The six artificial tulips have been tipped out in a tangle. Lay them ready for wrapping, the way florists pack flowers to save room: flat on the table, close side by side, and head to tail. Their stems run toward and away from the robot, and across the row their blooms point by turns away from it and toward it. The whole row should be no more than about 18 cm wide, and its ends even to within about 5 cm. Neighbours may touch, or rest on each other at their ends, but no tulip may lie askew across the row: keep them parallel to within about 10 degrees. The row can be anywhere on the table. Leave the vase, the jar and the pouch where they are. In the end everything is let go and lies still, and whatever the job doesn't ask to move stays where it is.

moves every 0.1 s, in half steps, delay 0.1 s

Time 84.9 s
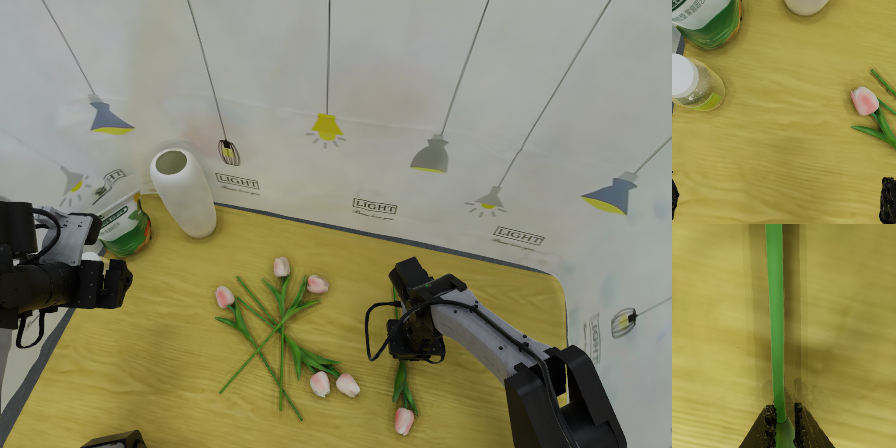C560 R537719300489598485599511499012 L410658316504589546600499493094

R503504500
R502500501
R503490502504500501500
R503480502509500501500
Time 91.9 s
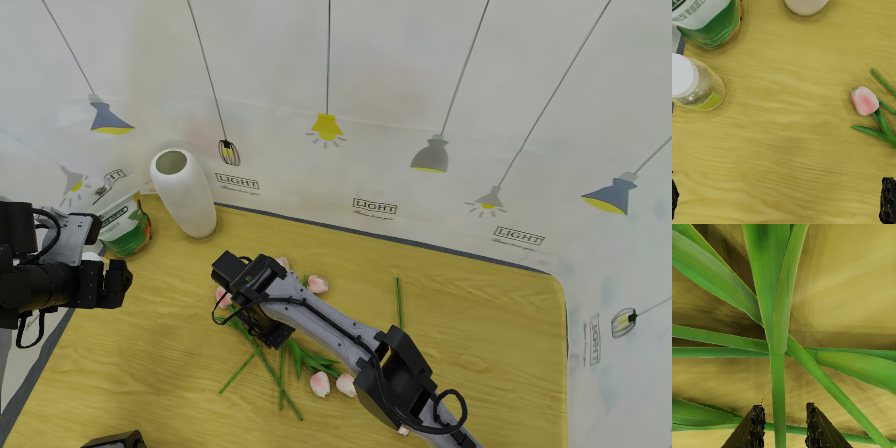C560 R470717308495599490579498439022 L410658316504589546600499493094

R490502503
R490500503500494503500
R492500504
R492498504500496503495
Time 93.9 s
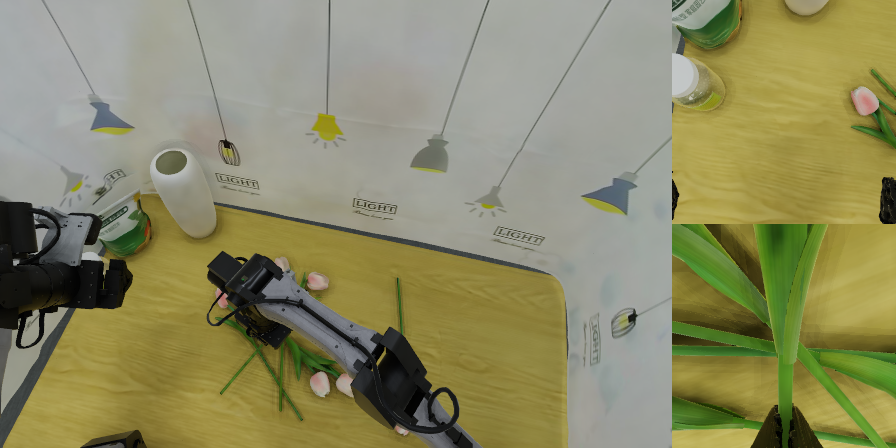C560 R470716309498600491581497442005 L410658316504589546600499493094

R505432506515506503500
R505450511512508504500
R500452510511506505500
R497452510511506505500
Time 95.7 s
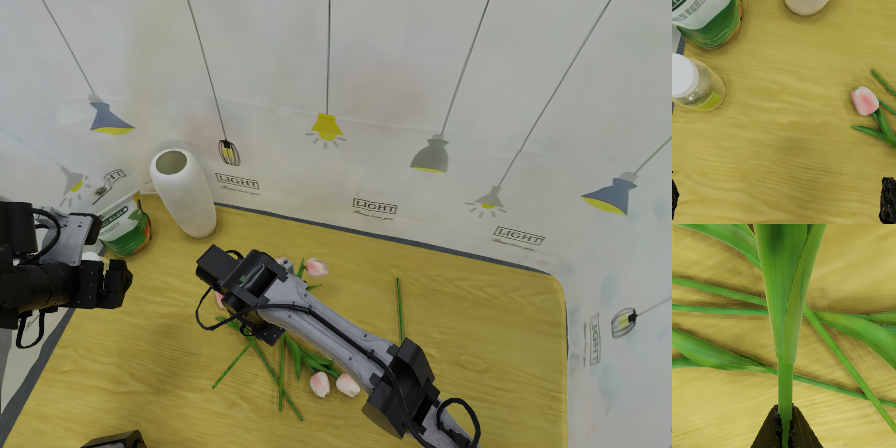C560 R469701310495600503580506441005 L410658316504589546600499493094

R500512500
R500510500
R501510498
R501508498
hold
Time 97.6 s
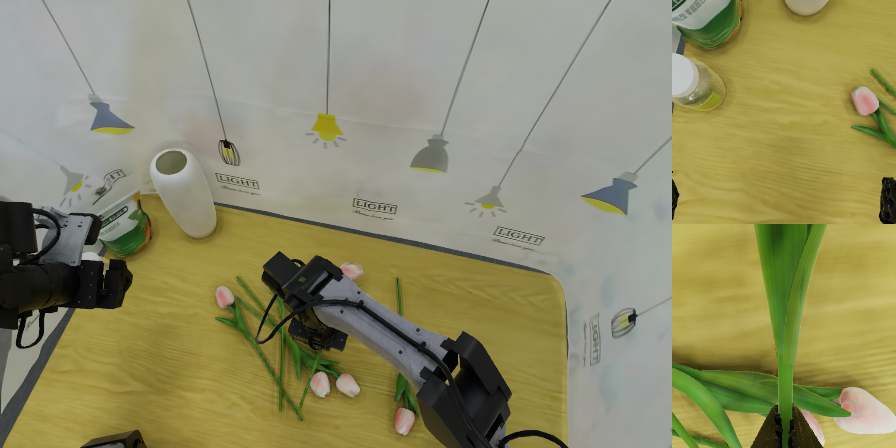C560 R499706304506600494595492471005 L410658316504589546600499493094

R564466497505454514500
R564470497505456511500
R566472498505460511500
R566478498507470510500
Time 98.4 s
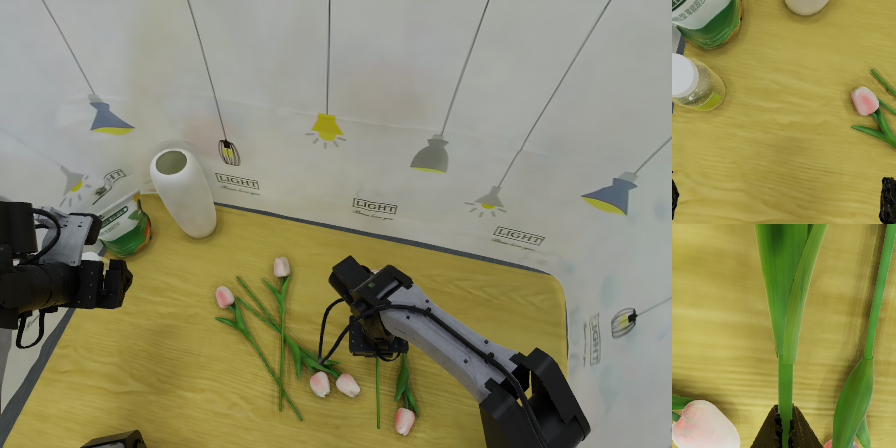C560 R523708300507599491600493497005 L410658316504589546600499493094

R502548514512494511500
R491542523513496512500
R488540523513496512500
R500532520510498510500
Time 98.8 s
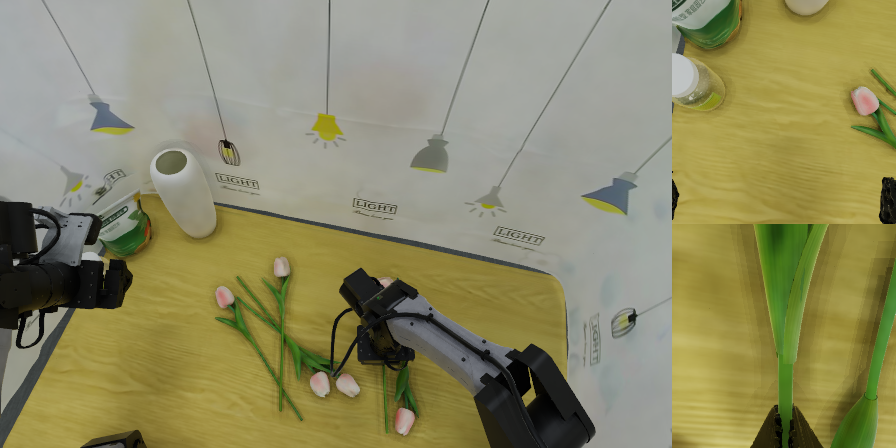C560 R526718299506600493600494499005 L410658316504589546600499493094

R511524515507498508500
R512510514505498506500
R513502509
R512502504
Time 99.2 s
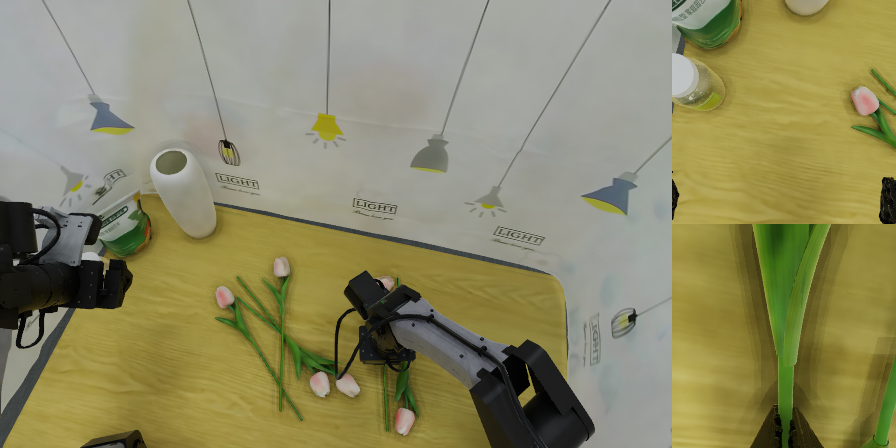C560 R527722300504600495600496500005 L410658316504589546600499493094

R515502503
R512502504503500502514
R512502504502502501506
R509502504
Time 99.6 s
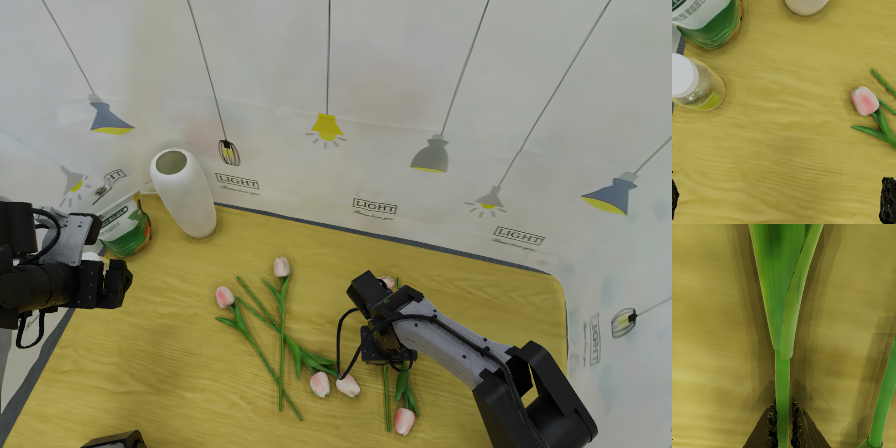C560 R528722300503600495600497500012 L410658316504589546600499493094

R503502502
R505502504
R505502504
R505502504
R506502502
R506500502
R506490502506500502500
R505480504509500504500
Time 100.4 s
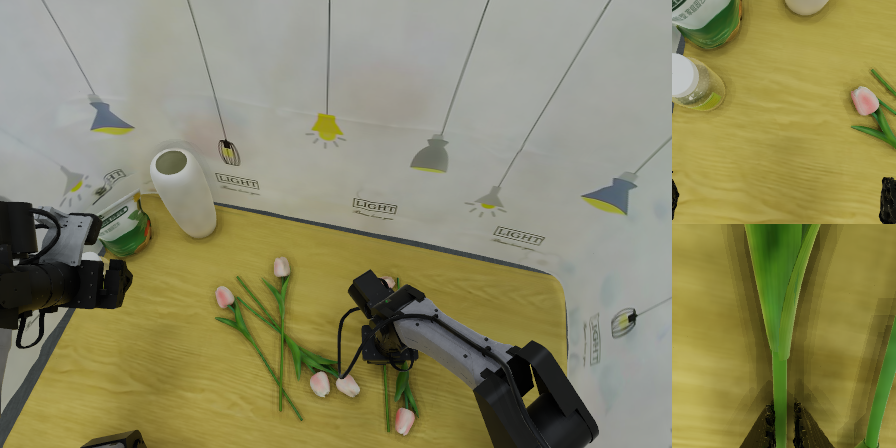C560 R528722300502600495600498500012 L410658316504589546600499493094

R504460505516500509500
R502442507521500513500
R498404513533500516506
R490374525543500519506
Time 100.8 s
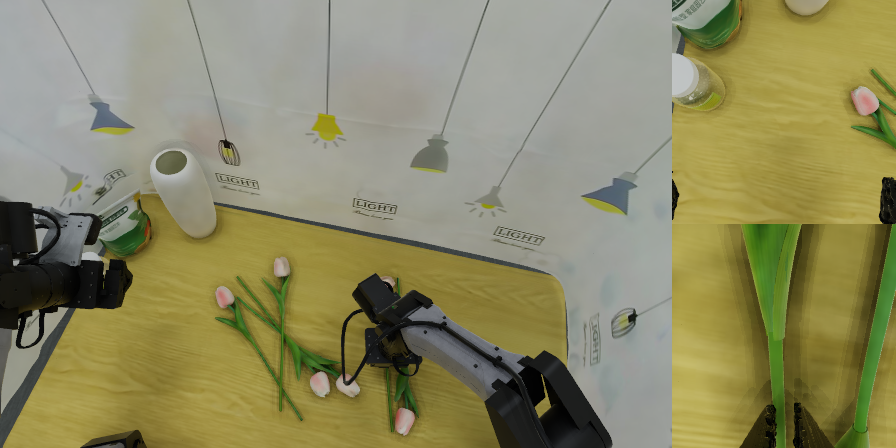C560 R529721299501600498600499500011 L410658316504589546600499493094

R482362531550500509509
R482366531548502498506
R478372531547504487509
R478366536549508484506
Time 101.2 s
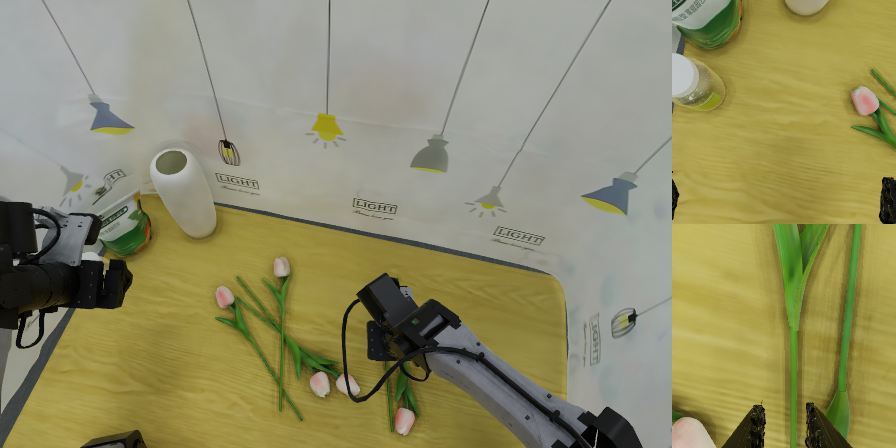C560 R527705303495598519600505502022 L410658316504589546600499493094

R492394529538510488500
R504424518526510494500
R514450508516510499500
R509456504510508503500
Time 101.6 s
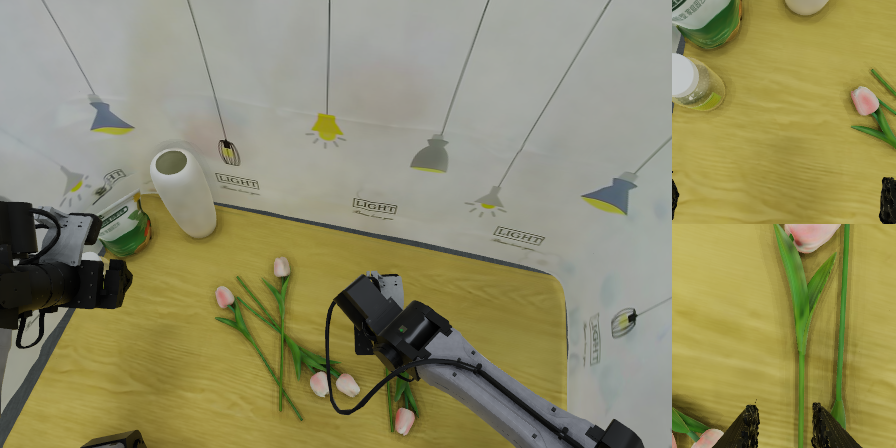C560 R523693307503594535600496502028 L410658316504589546600499493094

R504456505511506505500
R501456506511504505500
R498460506510504507500
R498472506506502505500
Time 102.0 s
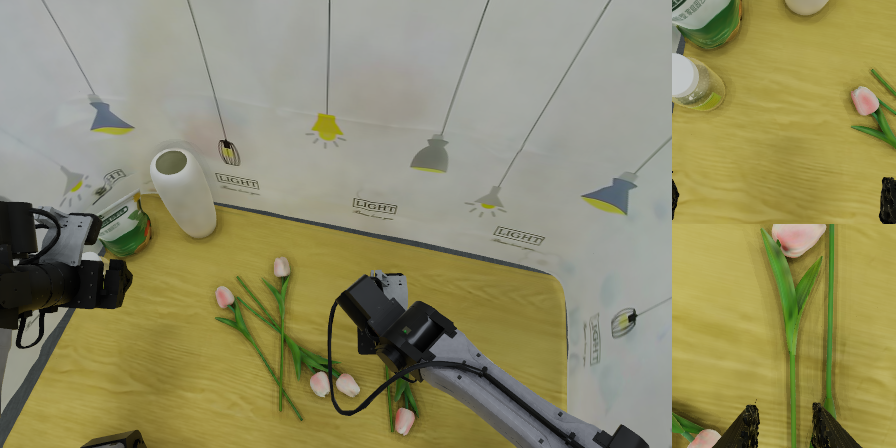C560 R524691307504593537600495500028 L410658316504589546600499493094

R499490502
hold
hold
hold
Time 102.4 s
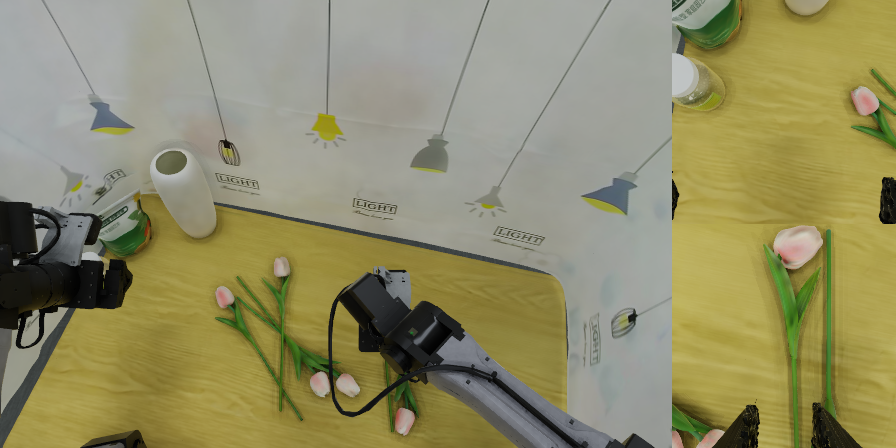C560 R524688307503592539600497499028 L410658316504589546600499493094

hold
R492502501
R468502504495498504500
R436506506487496508500
R396516503477494511500
R367536492466490512500
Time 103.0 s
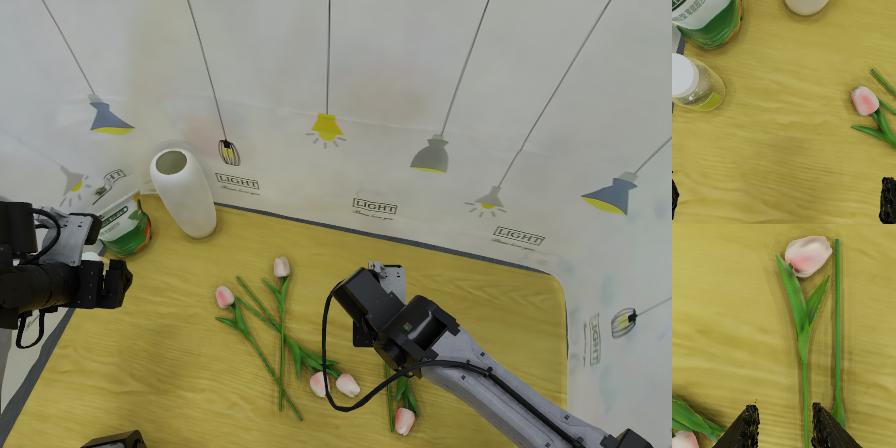C560 R522685309502592540600498499028 L410658316504589546600499493094

R350550475458490514500
R345558461452492515500
R352564449451494513500
R364570438450494511500
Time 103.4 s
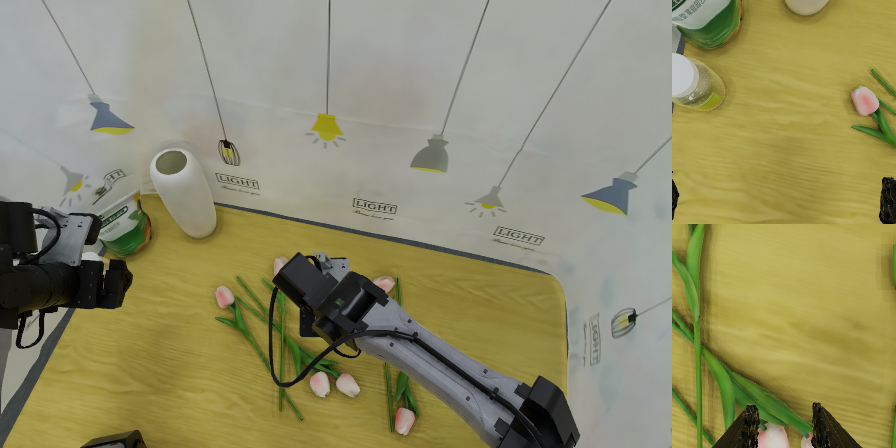C560 R499688311494595529600505504028 L410658316504589546600499493094

R385572434451496506500
R411566435456498503500
R444556444464498501500
R476542455471500499500
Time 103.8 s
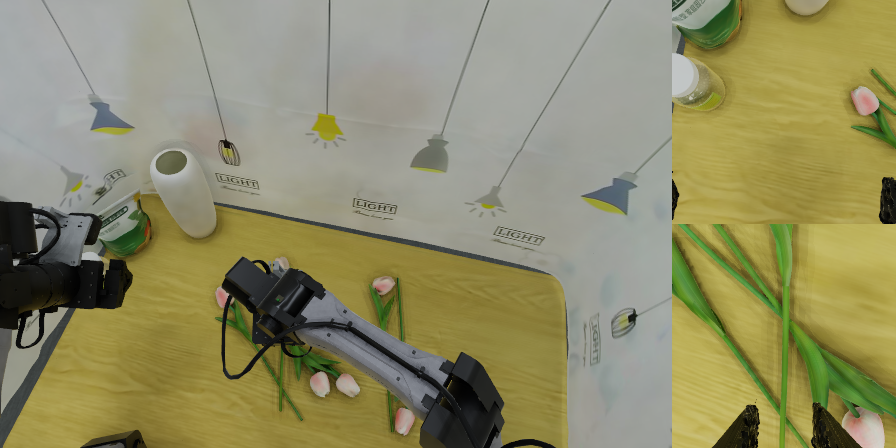C560 R477696305488599512599512505028 L410658316504589546600499493094

R492530467478500499500
R493526475484500498500
R494528478484498498500
R495530479484498498500
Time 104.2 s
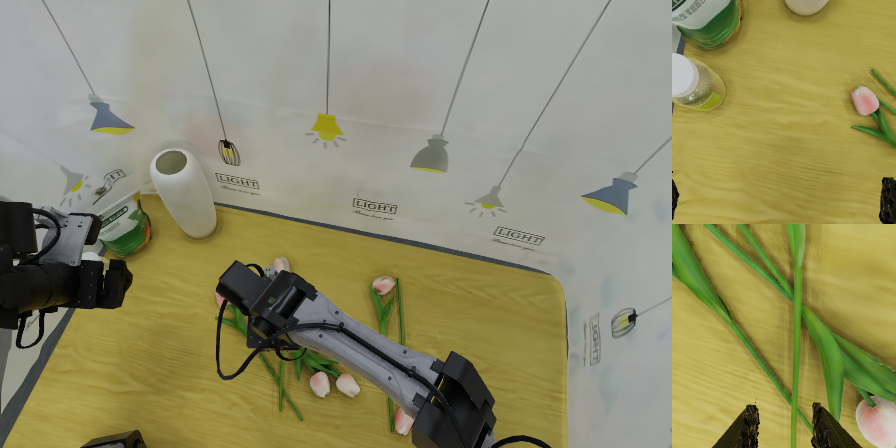C560 R476697303488599508599512504028 L410658316504589546600499493094

R494528478484498498500
R496528482487498498500
R497518488492498497500
R498506493
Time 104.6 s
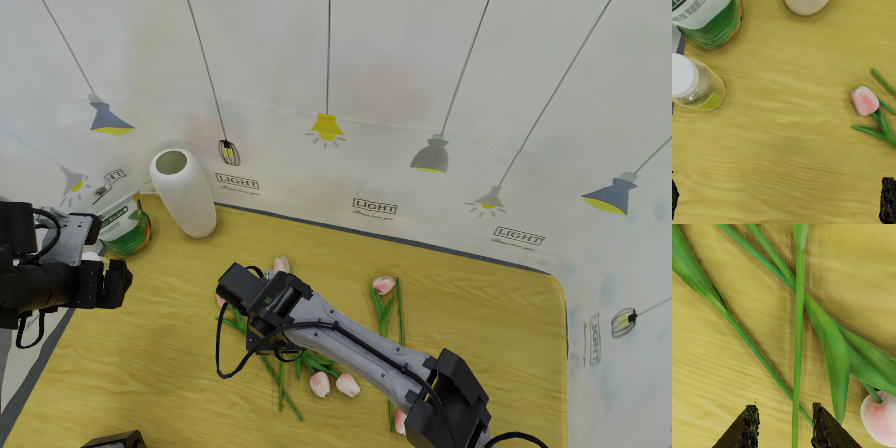C560 R475700301488599502599512504028 L410658316504589546600499493094

hold
hold
hold
hold
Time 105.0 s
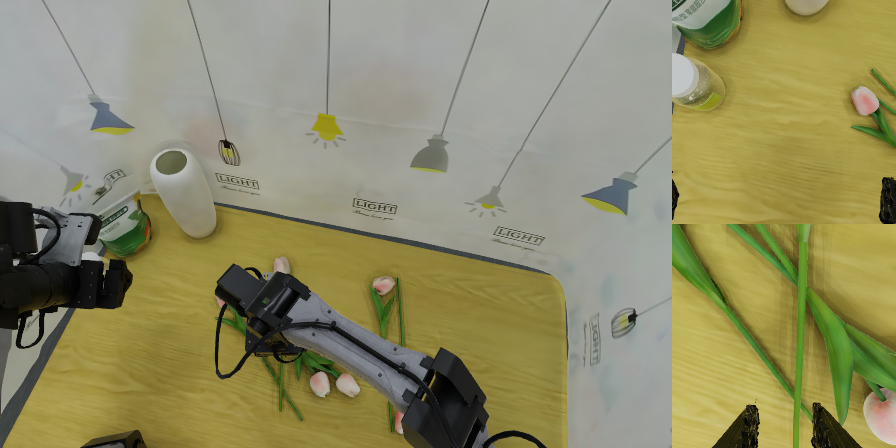C560 R475701300488599501599511504028 L410658316504589546600499493094

R499524502498500496495
R498548503494500491495
R499572502491498486494
R500582500489498485500
R504570495491498486500
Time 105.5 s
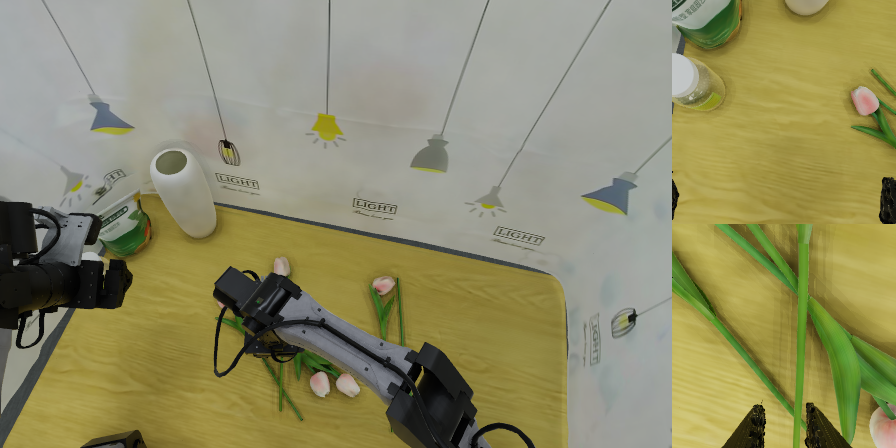C560 R474708301493600498600507504021 L410658316504589546600499493094

R502554494493498490500
R500534497496498492500
R500524497496498495500
R501520498
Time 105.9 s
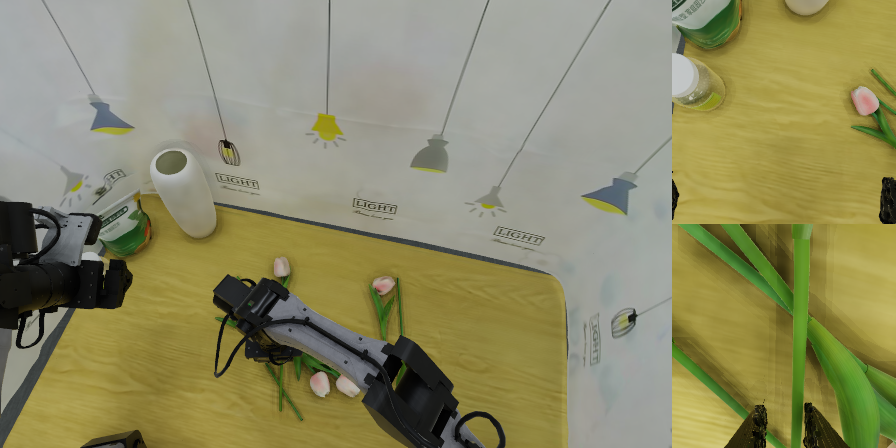C560 R474717300499600494600501504021 L410658316504589546600499493094

R505520496496498495500
R505518496
R505516496
R505510496498498496495
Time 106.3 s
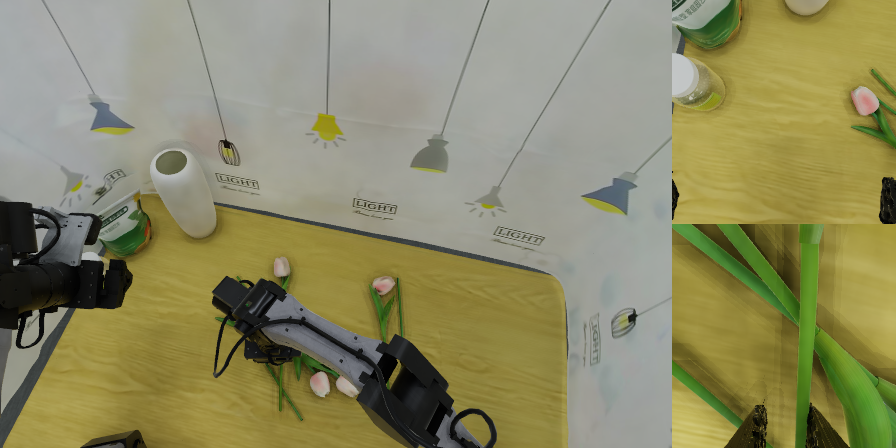C560 R474719300500600493600500504021 L410658316504589546600499493094

R504508498500498497495
R504508498500498497494
R507508498500498497494
R506506499500500497495
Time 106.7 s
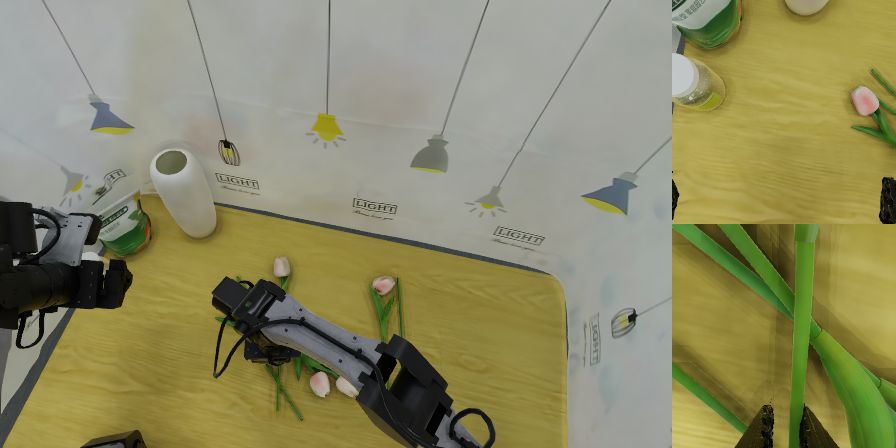C560 R474719300500600493600500504014 L410658316504589546600499493094

R506506499500500497495
R506506499498500499495
R504506498498500499495
R504504498
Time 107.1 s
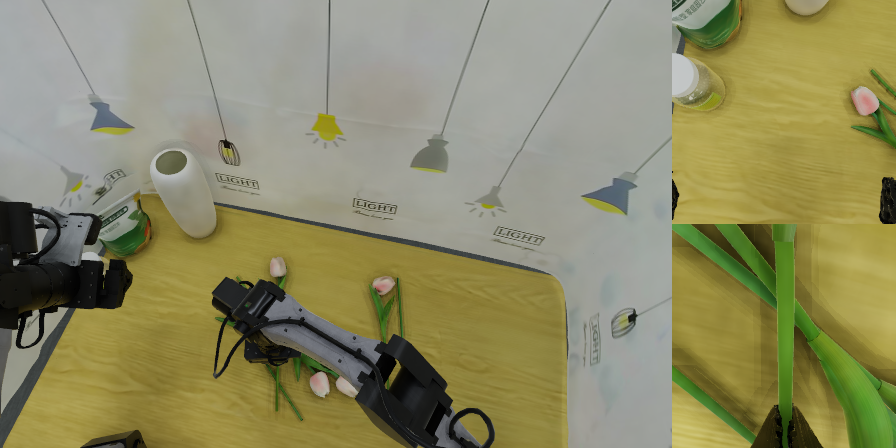C560 R474719300501600493600500504005 L410658316504589546600499493094

R504504498
R504504498
R504494498500500500507
R504482498502500501500
R503456500
R503430500504500501500
R503396500
R498370503509500501500
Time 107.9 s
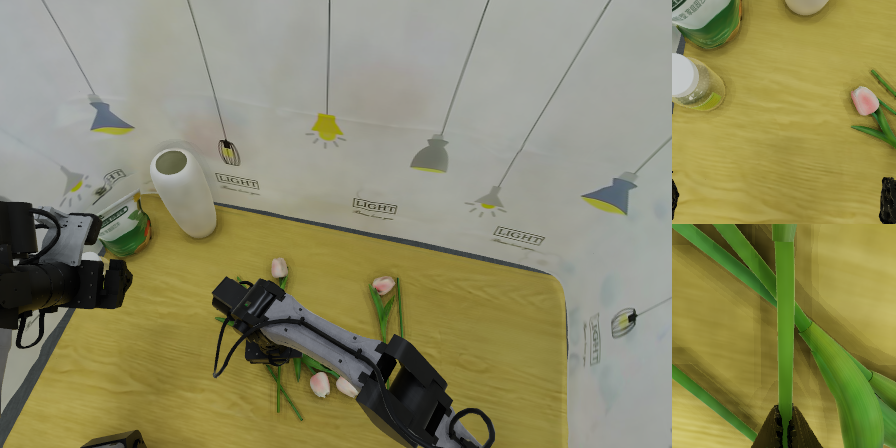C560 R475719299502600492600498504005 L410658316504589546600499494094

R498392503509500501500
R507430498507500498500
R516466495504500495500
R514472501505502496500
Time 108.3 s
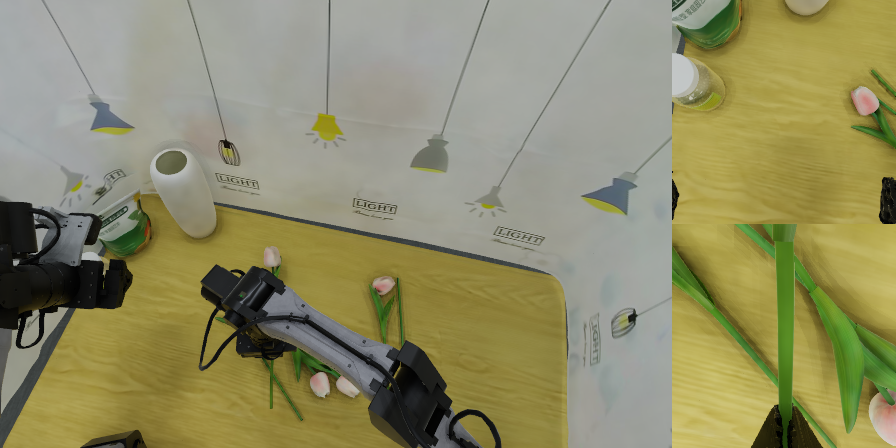C560 R473706299500600493600500505005 L410658316504589546600499494094

R508474506507502500500
R505474506507502500500
R504474508509502501500
R502474507508502503500
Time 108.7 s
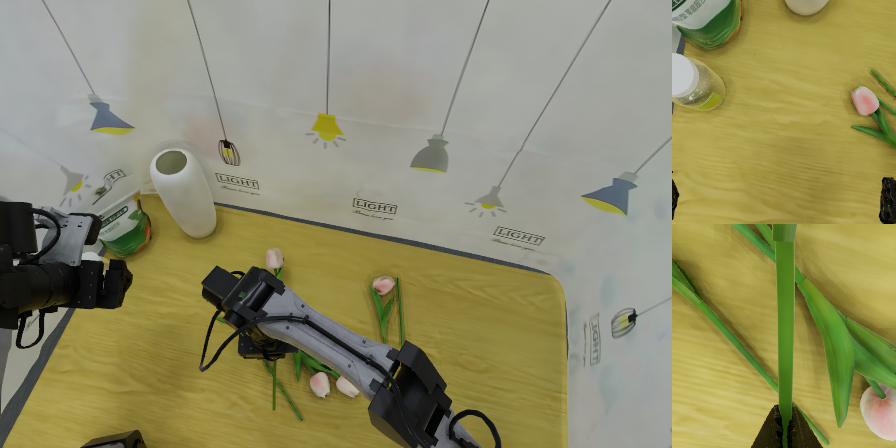C560 R474706299502600493600498505005 L410658316504589546600499494094

R498474506508502503500
R498478503505500504500
R498484503
R496490502
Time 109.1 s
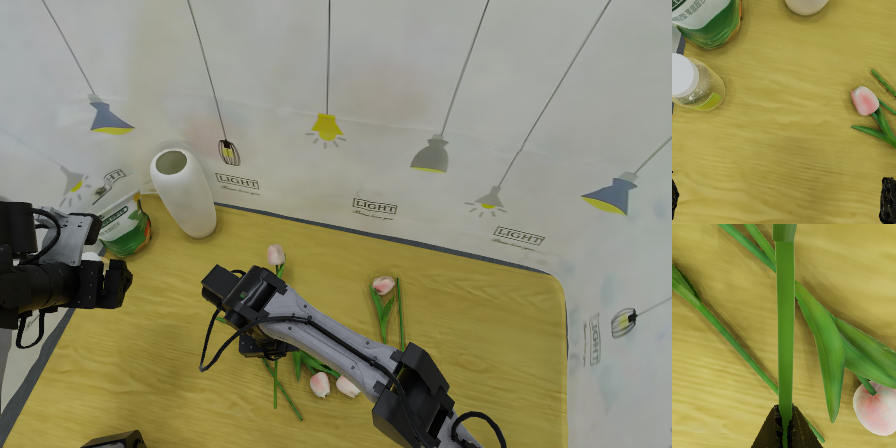C560 R475704300502600495600498505005 L410658316504589546600499494094

R496494502
R496494502
R496496502
R497498500
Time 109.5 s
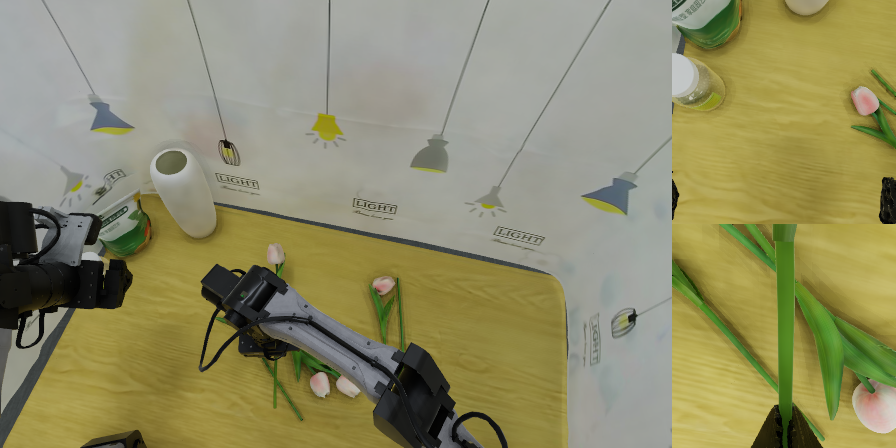C560 R475703300502600495600498505005 L410658316504589546600499494094

hold
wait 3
R526496494
R553492492500502500500
R574490490
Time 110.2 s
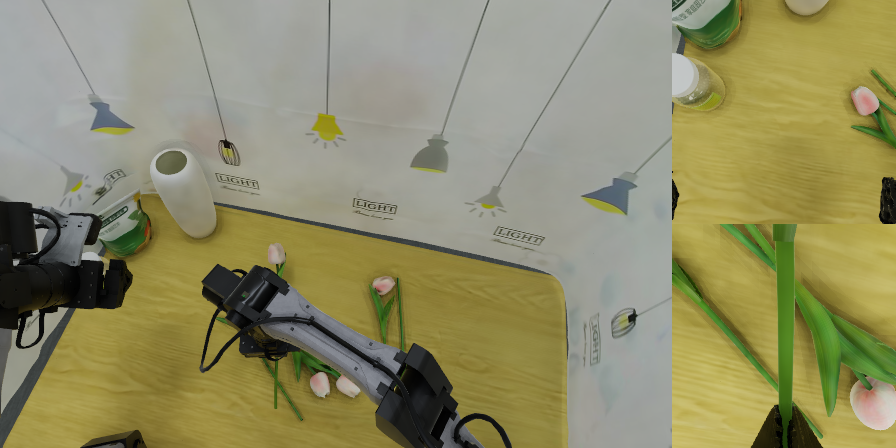C560 R477702298503600495600497505005 L410658316504589546600499494094

R571490497502502504500
R572502506502502507500
R572512506
R574516504502500504500
